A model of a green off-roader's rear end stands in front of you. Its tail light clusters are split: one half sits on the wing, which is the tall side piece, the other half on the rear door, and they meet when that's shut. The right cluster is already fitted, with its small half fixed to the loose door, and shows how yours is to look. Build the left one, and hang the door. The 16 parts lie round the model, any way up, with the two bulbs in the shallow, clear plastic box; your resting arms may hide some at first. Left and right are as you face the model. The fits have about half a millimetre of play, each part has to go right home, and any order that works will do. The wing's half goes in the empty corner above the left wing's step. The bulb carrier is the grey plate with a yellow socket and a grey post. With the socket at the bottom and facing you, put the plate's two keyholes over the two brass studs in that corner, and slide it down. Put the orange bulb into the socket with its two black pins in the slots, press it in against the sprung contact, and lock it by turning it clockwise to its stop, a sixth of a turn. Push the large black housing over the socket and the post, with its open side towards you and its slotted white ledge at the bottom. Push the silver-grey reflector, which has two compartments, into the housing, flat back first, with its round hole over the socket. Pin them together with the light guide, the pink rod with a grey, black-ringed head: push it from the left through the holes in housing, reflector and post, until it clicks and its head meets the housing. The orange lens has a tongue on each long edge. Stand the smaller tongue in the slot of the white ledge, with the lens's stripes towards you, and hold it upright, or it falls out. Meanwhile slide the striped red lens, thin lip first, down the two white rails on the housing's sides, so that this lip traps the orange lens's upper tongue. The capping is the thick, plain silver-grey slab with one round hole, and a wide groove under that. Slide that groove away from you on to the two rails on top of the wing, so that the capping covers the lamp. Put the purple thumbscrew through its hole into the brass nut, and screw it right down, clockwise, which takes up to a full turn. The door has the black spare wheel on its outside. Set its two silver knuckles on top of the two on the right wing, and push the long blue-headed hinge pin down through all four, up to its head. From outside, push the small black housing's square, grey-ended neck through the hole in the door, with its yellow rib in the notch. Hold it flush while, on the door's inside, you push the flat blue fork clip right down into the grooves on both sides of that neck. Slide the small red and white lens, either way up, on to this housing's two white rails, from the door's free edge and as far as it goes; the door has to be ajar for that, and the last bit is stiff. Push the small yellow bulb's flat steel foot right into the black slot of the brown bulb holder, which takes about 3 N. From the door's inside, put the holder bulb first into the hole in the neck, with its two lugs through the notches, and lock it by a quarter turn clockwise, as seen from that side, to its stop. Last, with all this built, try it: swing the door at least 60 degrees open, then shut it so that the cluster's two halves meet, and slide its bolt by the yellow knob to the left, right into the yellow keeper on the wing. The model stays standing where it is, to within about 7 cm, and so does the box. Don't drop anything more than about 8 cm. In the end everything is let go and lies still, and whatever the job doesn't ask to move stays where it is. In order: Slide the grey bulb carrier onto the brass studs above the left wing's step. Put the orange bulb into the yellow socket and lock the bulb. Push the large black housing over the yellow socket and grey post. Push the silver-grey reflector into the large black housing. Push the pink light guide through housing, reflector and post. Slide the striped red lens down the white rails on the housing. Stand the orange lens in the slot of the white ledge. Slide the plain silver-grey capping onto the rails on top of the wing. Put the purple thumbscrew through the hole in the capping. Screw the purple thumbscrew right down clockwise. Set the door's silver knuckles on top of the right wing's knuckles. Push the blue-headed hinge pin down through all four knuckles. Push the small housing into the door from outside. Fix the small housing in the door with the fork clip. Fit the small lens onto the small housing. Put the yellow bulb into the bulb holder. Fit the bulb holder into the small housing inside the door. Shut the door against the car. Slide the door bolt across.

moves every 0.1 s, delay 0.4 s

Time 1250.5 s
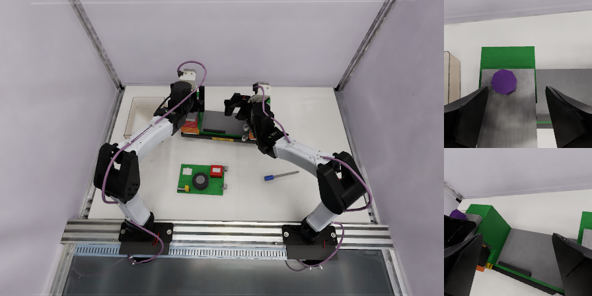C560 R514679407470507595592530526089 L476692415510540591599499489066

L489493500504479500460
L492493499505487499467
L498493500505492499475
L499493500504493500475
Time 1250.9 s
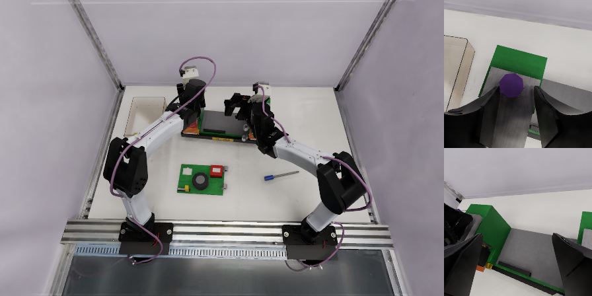C560 R514679407470507595592530526089 L474692417482540590598501519033

L499493500504494501475
L499493501504495501490
L499493501503496501490
L499494501502498500490
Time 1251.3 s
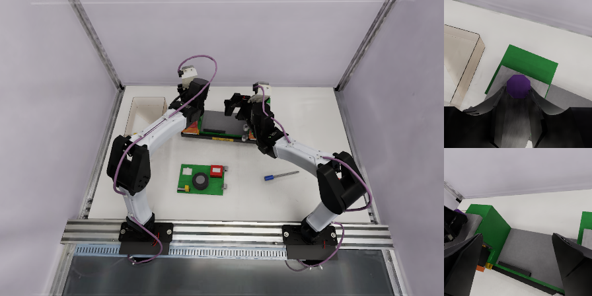C560 R514679407470507595592530526089 L473691417477540589597499525026

L499495501
L499497501
L499498501
L499498501
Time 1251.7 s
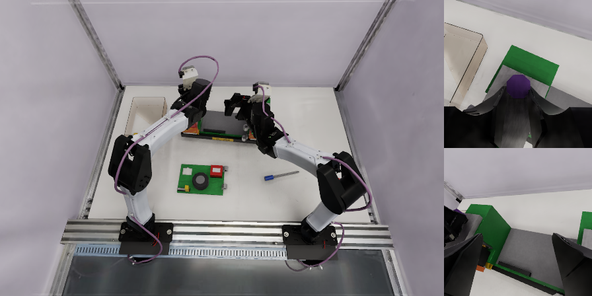C560 R514679407470507595592530526089 L473691417473537589596499529026

L499498501
L499498501
L499498501
L499498501
L500498501
L500498501
L501498501
hold
L499498502501508500490
L497498503501515501490
L497498503501517500490
L498496502502521500490
L499493502503524501490
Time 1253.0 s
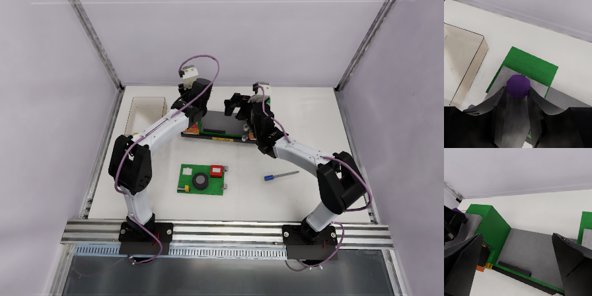C560 R514679407470507595592530526089 L473690417473537589596500529026

L500493501504528501490
L501493501504530501490
L502493501505531502490
L502493500505531502490
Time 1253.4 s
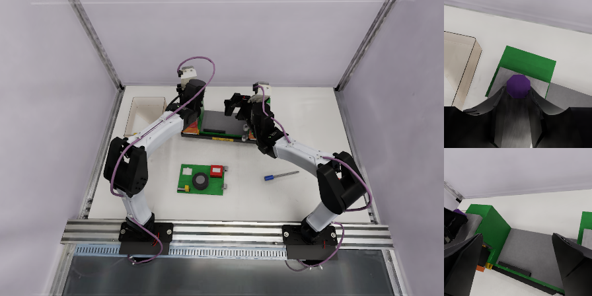C560 R514679407470507595592530526089 L473692417489539591599499512026

L502493500505532502490
L503493499506532502490
L504495501505532503490
L504497502505532503490
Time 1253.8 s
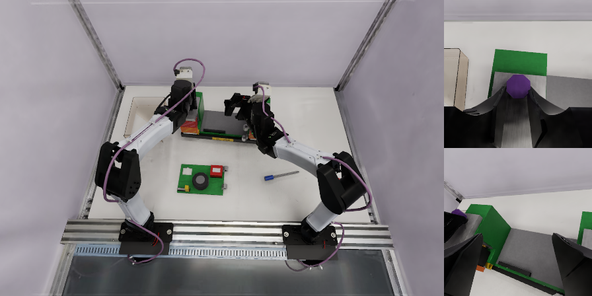C560 R514679407470507595592530526089 L472692416514540591599498486026

L505496501505533503490
L505497501505533502490
L505499501504533502490
L505499500505533502490
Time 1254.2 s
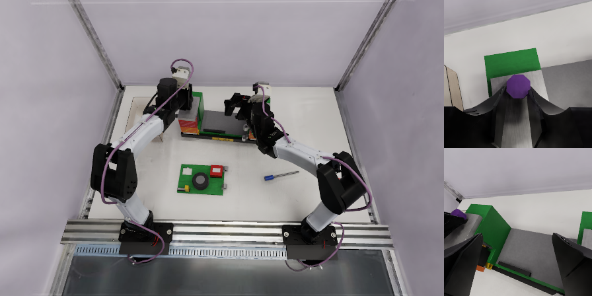C560 R514679407470507595592530526089 L471691416538540583591497460026

L505499500505534502490
L505499500506534502490
L505499499506534502490
L505499499507534501490
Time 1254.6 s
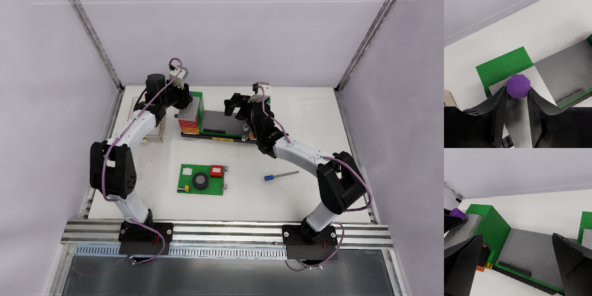C560 R514679407470507595592530526089 L470691415558539572579496439026

L505499498507534501490
L505499498507534500490
L504498498508526500490
L504499498508518499490
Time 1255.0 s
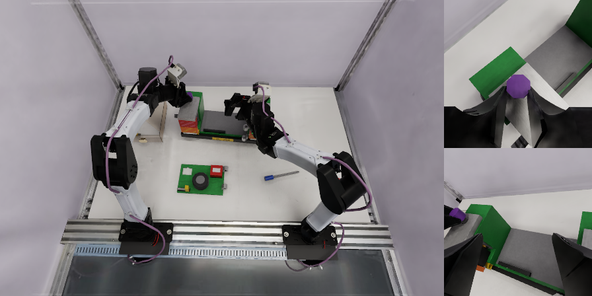C560 R514679407470507595592530526089 L469691415577539550556494417026

L504499498509511499490
L503499499507508499490
L503498499505506498490
L503498500504505498490
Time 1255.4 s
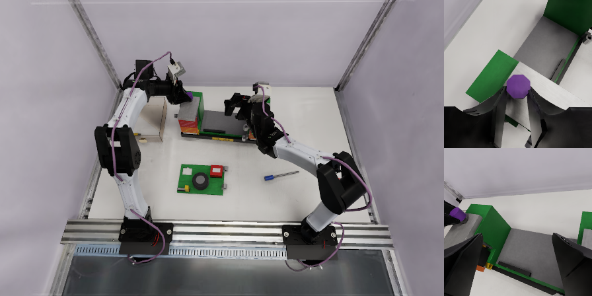C560 R514679407470507595592530526089 L469691416586540531536494407026

L503499500503504497490
L503499500503504497490
L503499500502503498490
L503499500
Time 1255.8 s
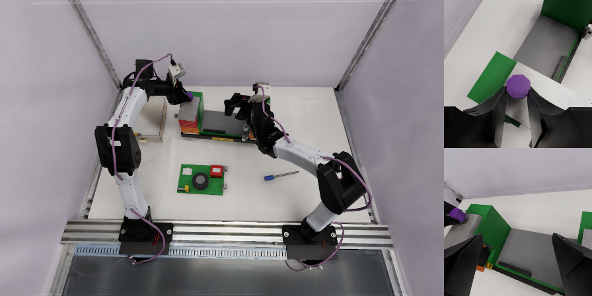C560 R514679407470507595592530526089 L469691415587539529533498406026

L503499501
L501499501
hold
hold
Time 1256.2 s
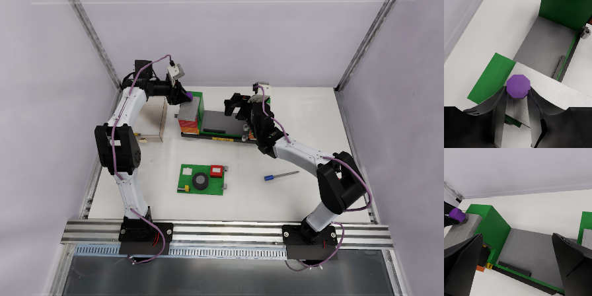C560 R514679407470507595592530526089 L468691415589537528530499405026

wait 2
L501499502501499500527
L501499502501499500527
L500499501501499500526
L500505495495499500500
L500509490492499501500
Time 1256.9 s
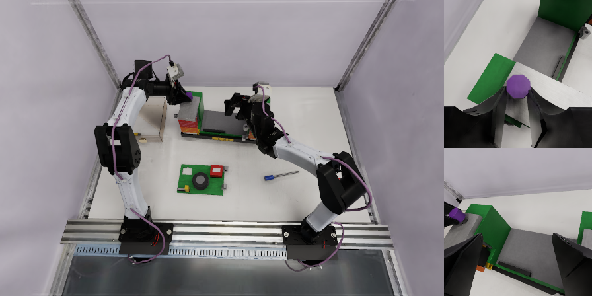C560 R514679407470507595592530526089 L468691415589537527530499405026

L500509490492499501500
L500509490492499501500
L502506489493491500522
L504503490494483500522
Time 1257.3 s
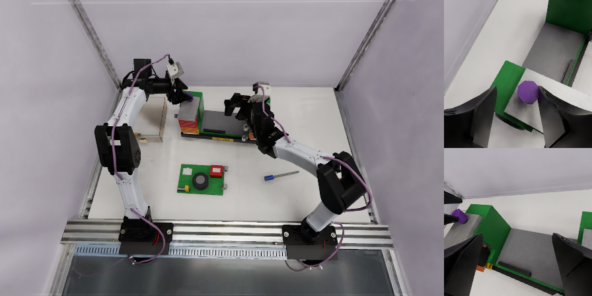C560 R514679407470507595592530526089 L468689419589534530530507405051

L503499493496483500517
L501483504503479501500
L499485508503475500500
L495490511503470500500
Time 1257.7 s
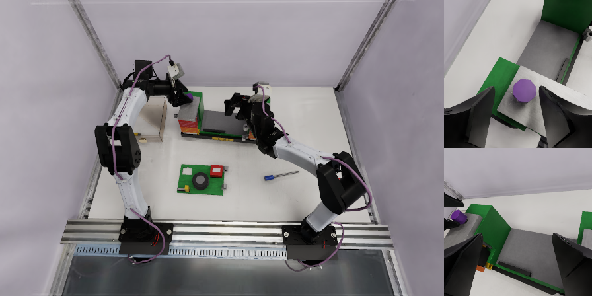C560 R514679407470507595592530526089 L469692416589536529531499405065

L494486513505467500500
L493484515505465500500
L491484517505464499500
L489483518505463499500
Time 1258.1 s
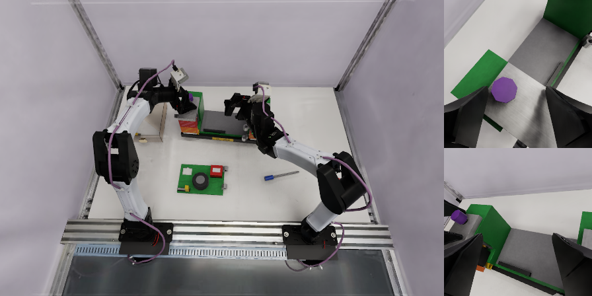C560 R514679407470507595592530526089 L472693412583538541546496411073

L488483517506463499500
L486483516506463499500
L484483515506463499500
L482483514506462498500
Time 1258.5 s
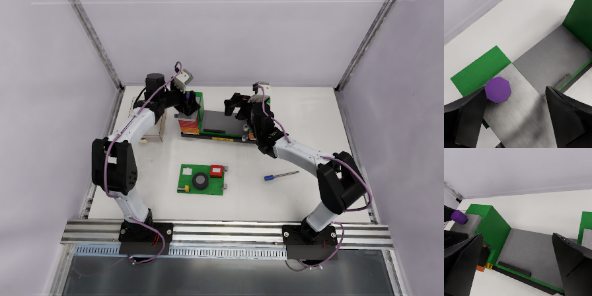C560 R514679407470507595592530526089 L475693412567540563570496428073

L481483513506462498500
L481484512506462499500
L481486512505462499500
L480486511505462499500
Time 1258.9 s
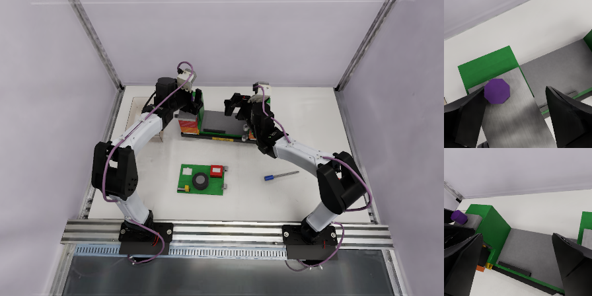C560 R514679407470507595592530526089 L477693414550541577585497447073

L480485511505461499500
L480487512505461499470
L480490511504461500470
L480494508503461500477
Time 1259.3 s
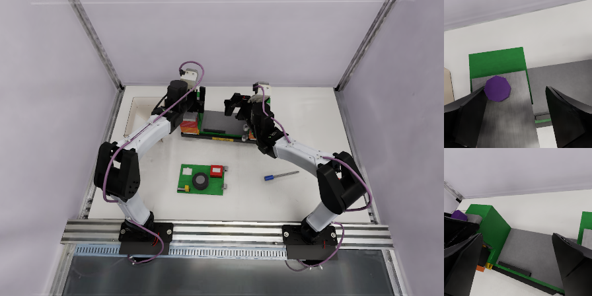C560 R514679407470507595592530526089 L477693415526541587596498472073

L489493504504464499500
L490494503504473499460
L491493501504481499460
L495493501504490498467
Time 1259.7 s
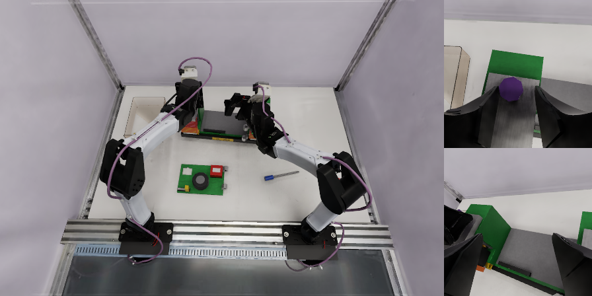C560 R514679407470507595592530526089 L475691418494540591600500507044

L501493503504494498475
L502493503504496499475
L502493503504496499475
L502493503504497499490
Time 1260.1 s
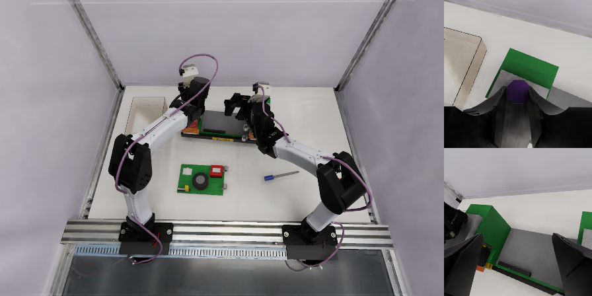C560 R514679407470507595592530526089 L473691419476539589597501526026

L502493503503498499490
L501494503503499499490
L501494503
L501494503502500498490
